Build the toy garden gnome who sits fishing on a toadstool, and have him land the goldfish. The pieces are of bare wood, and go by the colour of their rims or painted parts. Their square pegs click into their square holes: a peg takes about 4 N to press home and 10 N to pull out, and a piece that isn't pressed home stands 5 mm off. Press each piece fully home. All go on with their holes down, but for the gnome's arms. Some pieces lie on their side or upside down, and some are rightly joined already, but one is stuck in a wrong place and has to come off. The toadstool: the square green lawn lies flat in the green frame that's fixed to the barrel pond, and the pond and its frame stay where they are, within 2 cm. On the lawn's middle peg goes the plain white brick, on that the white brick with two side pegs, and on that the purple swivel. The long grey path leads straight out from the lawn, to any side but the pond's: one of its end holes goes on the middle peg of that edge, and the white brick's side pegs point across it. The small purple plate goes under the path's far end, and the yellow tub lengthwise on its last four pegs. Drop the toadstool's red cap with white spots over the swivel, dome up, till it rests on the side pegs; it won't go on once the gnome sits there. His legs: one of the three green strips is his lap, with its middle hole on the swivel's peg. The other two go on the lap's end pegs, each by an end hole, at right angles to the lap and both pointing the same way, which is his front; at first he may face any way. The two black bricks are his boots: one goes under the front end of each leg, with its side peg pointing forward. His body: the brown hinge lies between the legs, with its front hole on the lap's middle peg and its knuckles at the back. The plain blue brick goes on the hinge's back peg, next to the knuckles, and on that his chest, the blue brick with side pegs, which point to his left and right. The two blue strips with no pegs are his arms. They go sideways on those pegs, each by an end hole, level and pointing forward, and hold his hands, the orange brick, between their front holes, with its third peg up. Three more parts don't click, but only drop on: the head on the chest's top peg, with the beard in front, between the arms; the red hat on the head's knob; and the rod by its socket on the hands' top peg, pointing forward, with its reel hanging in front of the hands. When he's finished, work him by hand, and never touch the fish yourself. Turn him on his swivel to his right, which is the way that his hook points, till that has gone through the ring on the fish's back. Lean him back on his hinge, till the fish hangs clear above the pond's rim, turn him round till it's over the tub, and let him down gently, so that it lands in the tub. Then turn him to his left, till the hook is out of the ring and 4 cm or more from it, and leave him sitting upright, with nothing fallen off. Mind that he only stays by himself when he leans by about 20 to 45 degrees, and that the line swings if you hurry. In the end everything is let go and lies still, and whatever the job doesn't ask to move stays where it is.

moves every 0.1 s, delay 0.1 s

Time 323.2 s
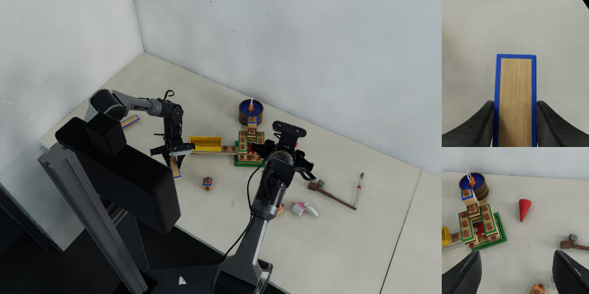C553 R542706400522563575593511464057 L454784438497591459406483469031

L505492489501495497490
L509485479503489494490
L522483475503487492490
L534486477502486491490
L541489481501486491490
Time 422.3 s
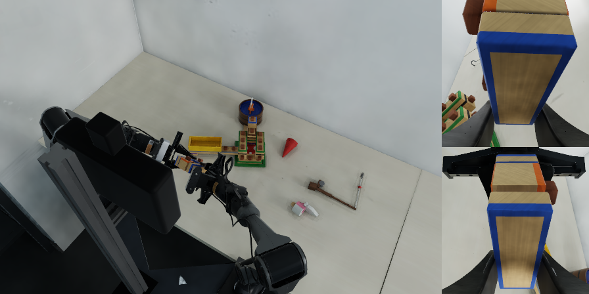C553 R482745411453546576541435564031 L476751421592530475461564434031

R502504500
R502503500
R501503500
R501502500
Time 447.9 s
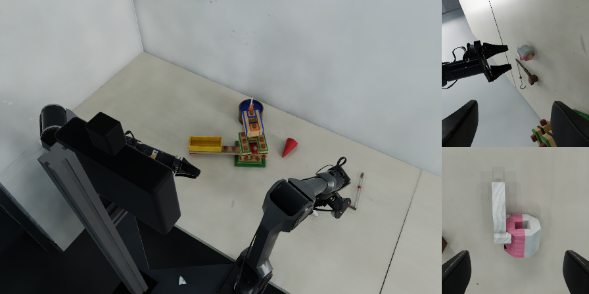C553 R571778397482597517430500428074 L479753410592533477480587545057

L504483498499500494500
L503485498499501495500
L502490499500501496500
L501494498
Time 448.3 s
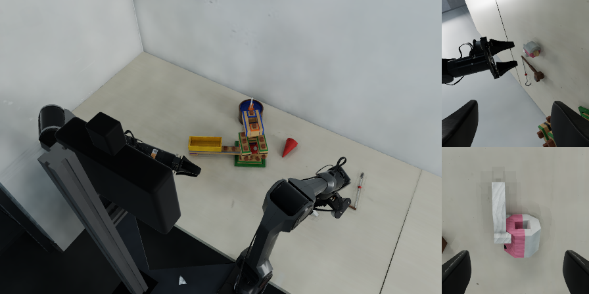C553 R571778397482597517430500428074 L480750410593530477483588545057

L500497498
hold
hold
hold
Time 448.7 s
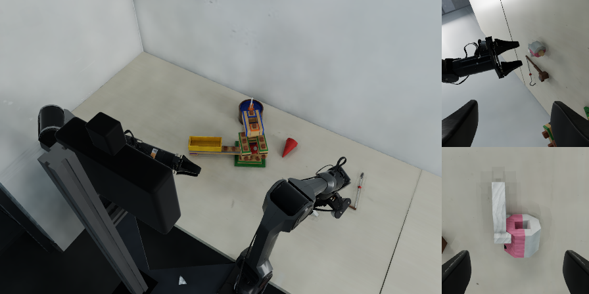C553 R571778397482597517430500428074 L481749410593528477485588545057

hold
R498508502
R497517503
R495523504
R495526504
R496523504
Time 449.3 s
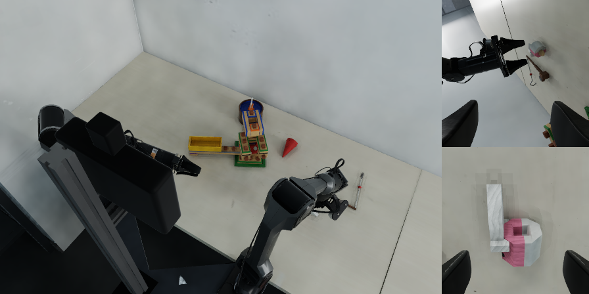C553 R570783398481597517429499429074 L481749410593528477485588545057

R496521504
R496519504
R496519504
R497514503
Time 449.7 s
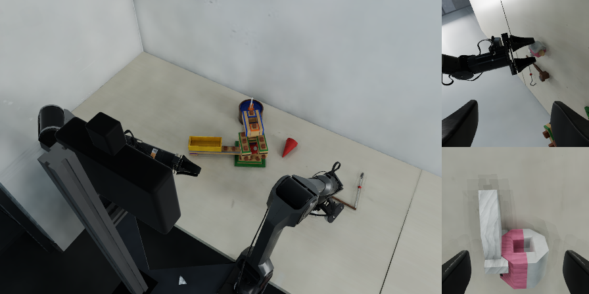C553 R568790400481597517429499429074 L481749410593528477485588545057

R498509501
R499505500501499499460
R499503499501499499460
R499502499500499500460
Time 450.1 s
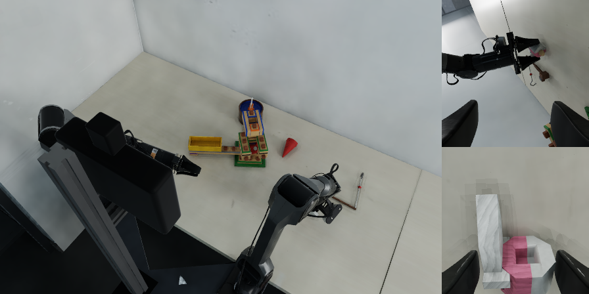C553 R568792400482597517429499430055 L481749410593528477485588545057

R499501499500498500460
R499501499500499500460
R499501499500499500460
R499496499
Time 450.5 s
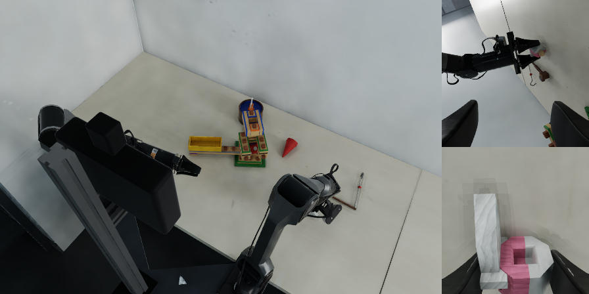C553 R568793400482597517429499429049 L481749410593528477485588545057

R499491500
R500481499
R500471499
R501474500
R502483500
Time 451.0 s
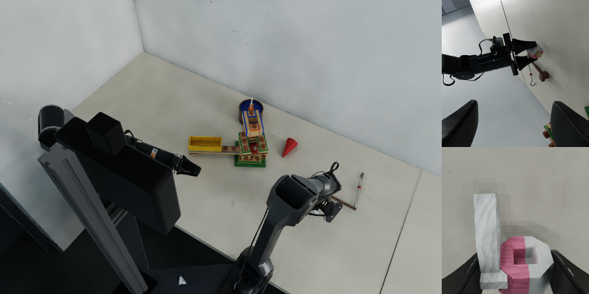C553 R567789400481597518430499429049 L481749410593528477485588545057

R502491500
R502492500
R502493500
R502493500
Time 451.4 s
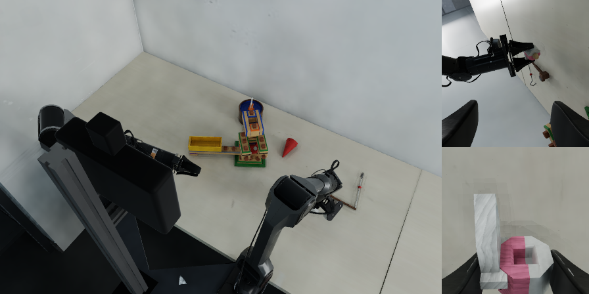C553 R567787400481597518430499429049 L481749410593528477485588545057

R501494500
R501496500
R500498500
hold
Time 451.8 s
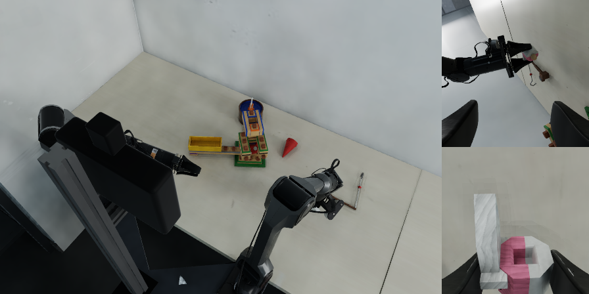C553 R568785400482597517430500429049 L481749410593528477485588545057

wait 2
R498489500501498500490 L513488507496495495500
R497478500501497500490 L526477514491491491500
R488471500503490500490 L535470521489487487500
R481470500505483500490 L538469524488485486500
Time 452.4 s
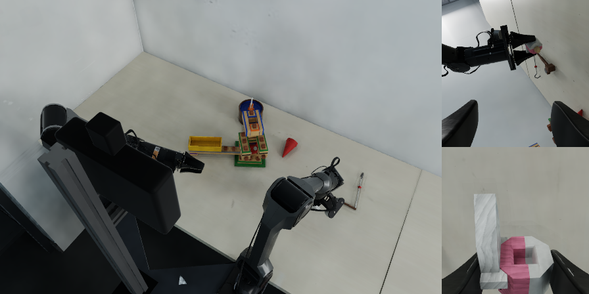C553 R567781400482597518431501428049 L485745412596521481488591540057

R475474499506478500490 L535473526489484487500
R473478498507476500490 L533476528489483488500
R479487499505483501490 L522485520492488492500
R478489499506483501490 L521488521493488493500
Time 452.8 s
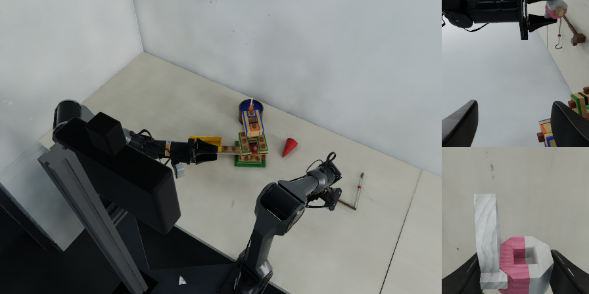C553 R561772400479596520448506415049 L496736421600506498495596527057

R476488498506481501490 L522490524492486493500
R472486498508478501490 L524491529492483493500
R470486497509477501490 L523493532491480493500
R471487498510477501490 L520498533492479494500
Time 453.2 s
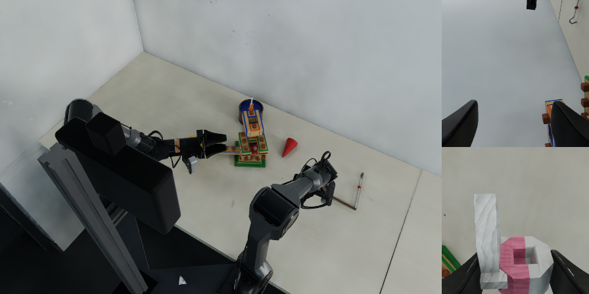C553 R554767399475594522467513407049 L504733429599499514499598518057

R472488499510477500490 L518502532492479495500
R475489501511477498490 L514508532492478496500
R478489502512478497490 L511511530493478497500
R479490502513478496490 L508516529493478498500
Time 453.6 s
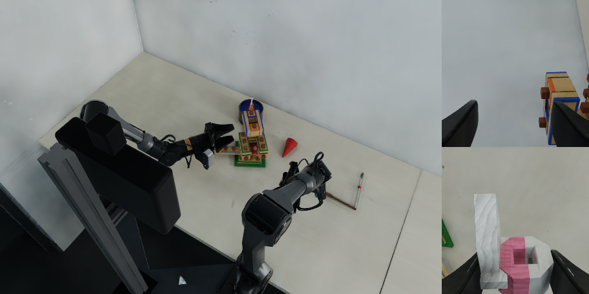C553 R547763399471592525491524403049 L509734440592496539501600509057

R479490502513478496490 L505519528494478499500
R479490502513478496490 L503523526494478501500
R480491502513479496490 L501525525494477502500
R477493496508482500490 L501524521496481502500
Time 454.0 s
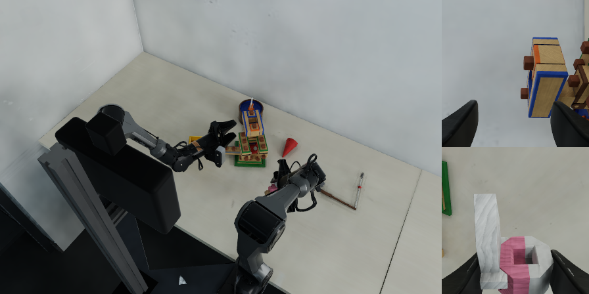C553 R541759399470590531515536408049 L511740450579499561499600502057

R476495491504485504490 L501522517498486502500
R476499491502490503490 L502518513499490501500
R483500494502494503490 L503510507500495500500
R490501498501497502490 L503504502
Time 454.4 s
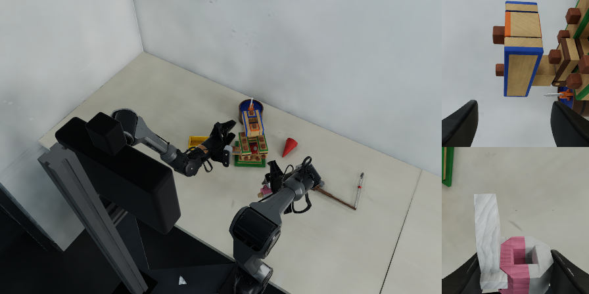C553 R535757396465589531528541413049 L510747456567503574497600498057

R495501500 L502500500
R496501501 L502500499
R496501500 L502500499
R496501500 L502500499
R497501500 L502500499
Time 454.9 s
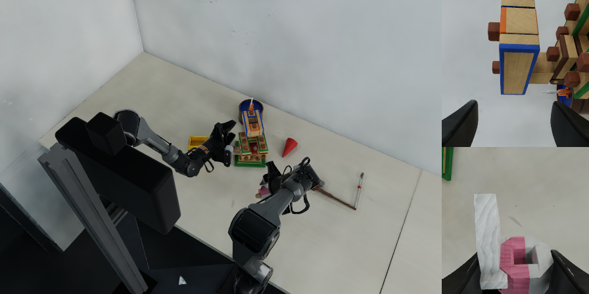C553 R534757396464588531529542414049 L510748457566503575497600499057

R498500501 L502500499
L502500499
hold
hold
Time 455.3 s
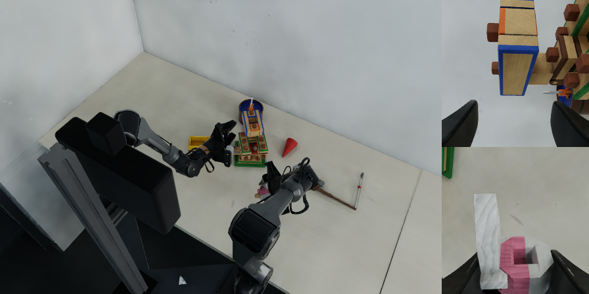C553 R533757396464588531529542414049 L511748457566503575497600499057

hold
R498501499500499500490 L502500503
R498501499 L502500503
R498501499 L501500503
L500501502
L500501502
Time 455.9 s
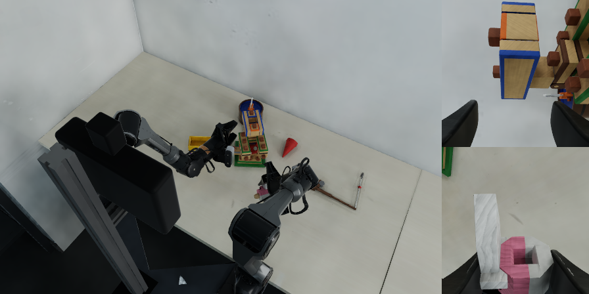C553 R532757396463588530530542415049 L511748457567502574498600499057

L500501502
L500501502
L500501502
hold
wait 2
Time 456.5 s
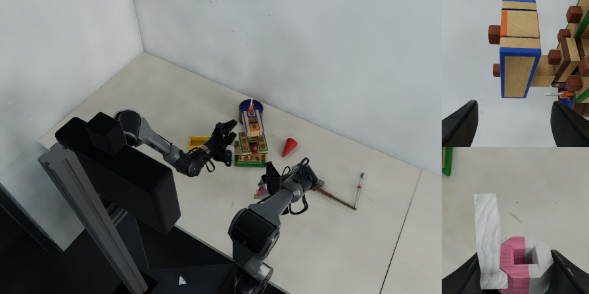C553 R532757396463588530530542415049 L511748457567502574498600499057

hold
L501502503500498500500
L501502503
L500502502
L498501502
L498500502
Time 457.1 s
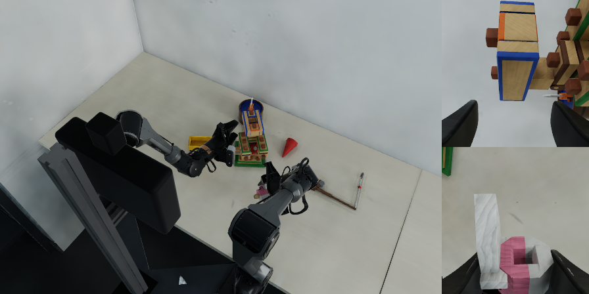C553 R532757396463588530530542415049 L512748457567502575498600499057

L498500502
L498500502
L498500501
L498500501
hold
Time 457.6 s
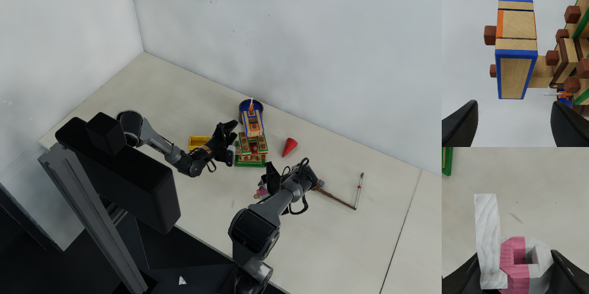C553 R532757396463588530530542415049 L512749458566502575498600499057

hold
hold
hold
hold
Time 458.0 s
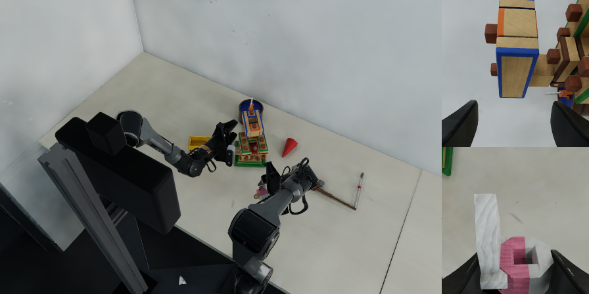C553 R532757396463588530530542415049 L512748458566502576498600499057

hold
L504500506501499500500
L509499513
L512498518502498499500
L513498518
L511499510501500500500
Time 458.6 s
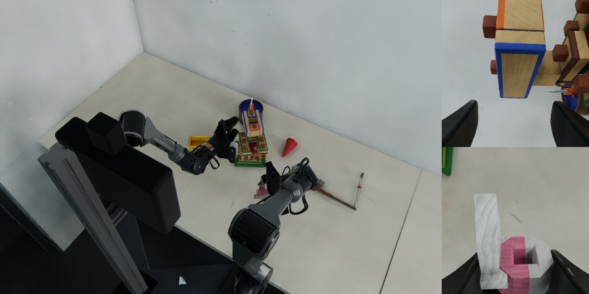C553 R532757396463588530530542415049 L513748463563500578499600501057

L510500506
L509500504
L510501504
L510501504
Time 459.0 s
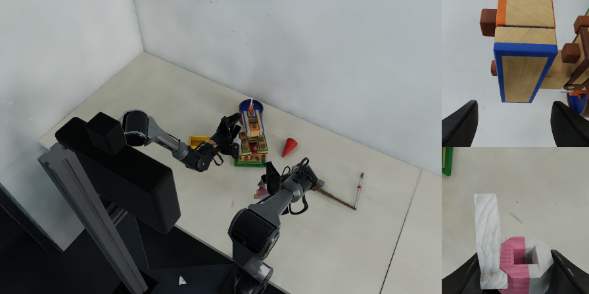C553 R532757396463588530530542415049 L515748466562499579500600502057

L510501505
L510501505
L509501502
L509501502
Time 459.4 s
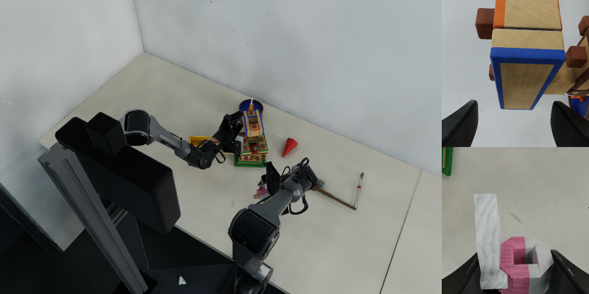C553 R532757396463588530530542415049 L517748468562499579500600501057

L509501503
L508501502
L507501501
L507501500
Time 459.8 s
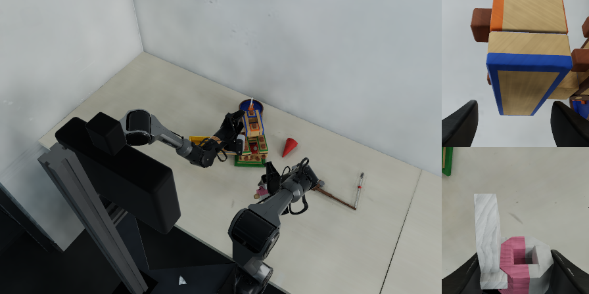C553 R532757396463588530530542415049 L519748470562499579500600501057

L506501499500502501495
L505501499500502501495
L504501498500502501490
L504501498500502500490
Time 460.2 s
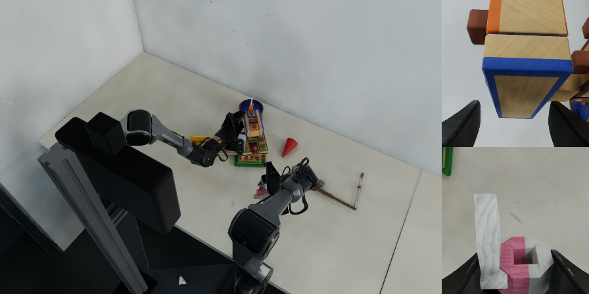C553 R532757396463588530530542415049 L519748470562499579499600501052

L504500498500502500490
L504500498500502500491
L503499498500502500494
L502500499
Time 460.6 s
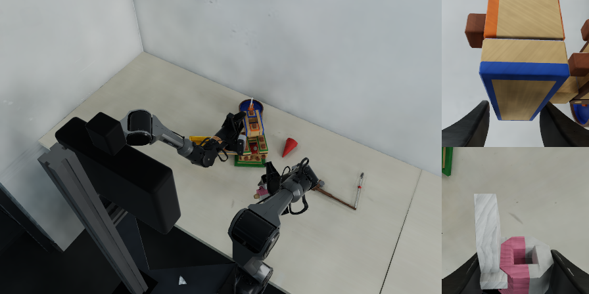C553 R532757396463588530530542415049 L520748470562499578499600502038

hold
hold
hold
L500500500499500500495
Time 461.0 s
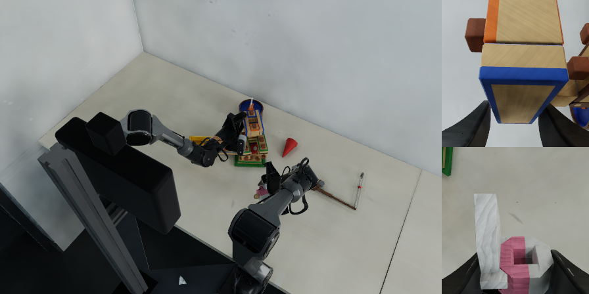C553 R532757396463588530530542415049 L520748470563499577499600502037

L500500500500500500495
L500500500500500500490
L499499500500500500490
L499499500500500500490
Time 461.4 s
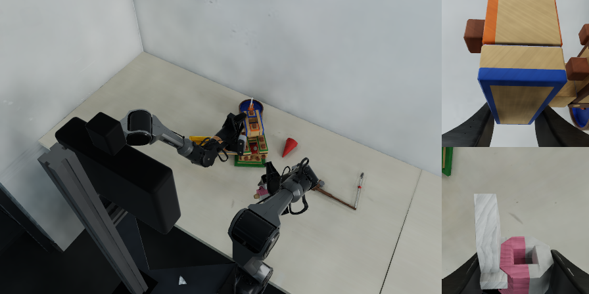C553 R532757396463588530530542415049 L520748470563500577499600501031

L499500500500500500495
L499500500500500500495
L499499500500500500495
L499500500500500500505
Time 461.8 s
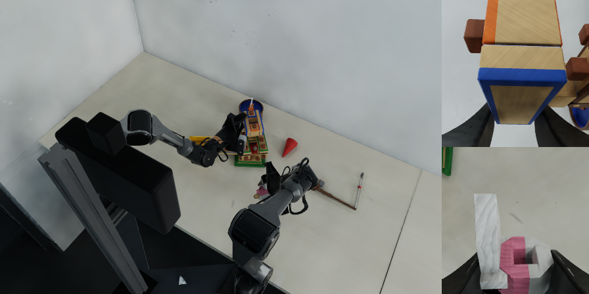C553 R532757396463588530530542415049 L520748470563500577499600501031

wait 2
L500499500500501500500
L500499501500502500500
L501499501500505500500
L501499501500507500500
L502499502501510500500
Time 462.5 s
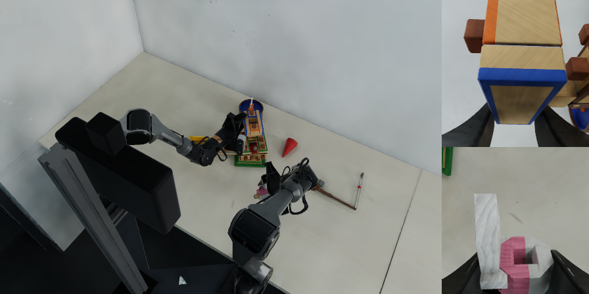C553 R532757396463588530530542415049 L521748470566500575499600501031

L503499503501512500500
L504499503501516500500
L504499503501518500500
L505499503501520500500
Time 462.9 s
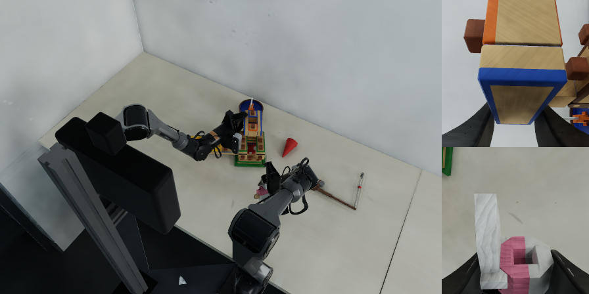C553 R532757396463588530530542415049 L522748471576500564499600501031

L506499503501521500500
L506499503501522500500
L507499503501522501500
L507499502501522500500
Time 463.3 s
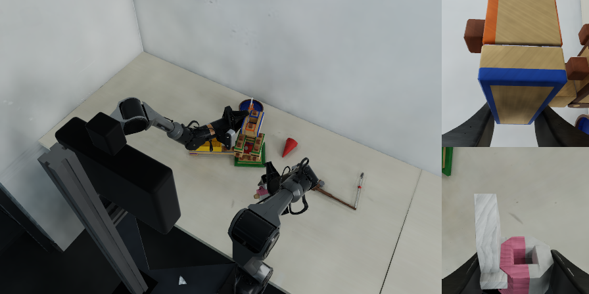C553 R532757396463588530530542415049 L523748472590500544500600502031

L508499502501522500500
L509499501501523500500
L508499501501523500500
L508499500501522500500
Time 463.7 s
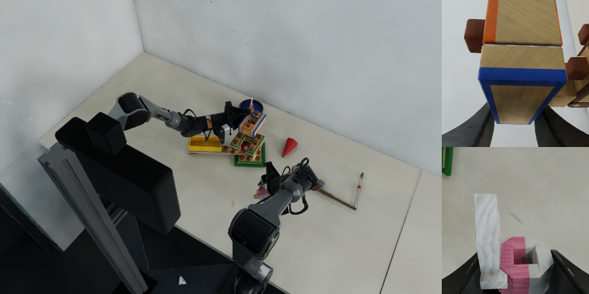C553 R532757396463588530530542415049 L525748472598500521499600501031

L507499500501521499500
L506499499501518499500
L505499499501517499500
L504499499501514499500
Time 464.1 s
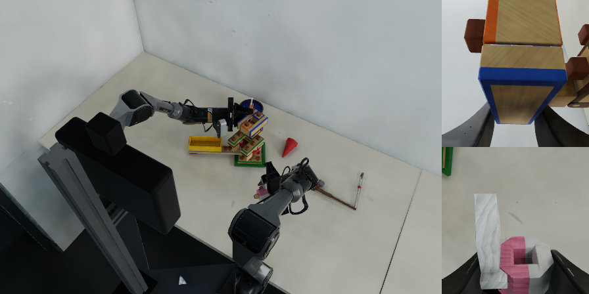C553 R532757396463588530530542415049 L527748472600501498499600502031

L504499499500512499500
L503499500500508499500
L502499500500506499500
L501499500500504498500
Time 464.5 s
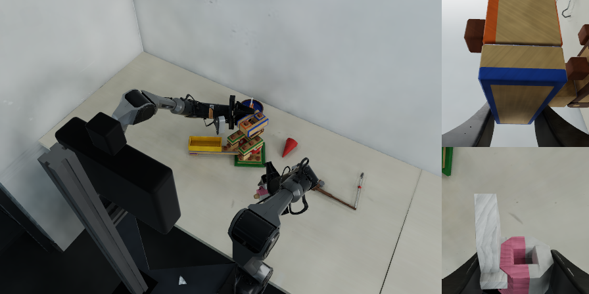C553 R532757396463588530530542415049 L529748472599501487499600502031

hold
hold
hold
hold
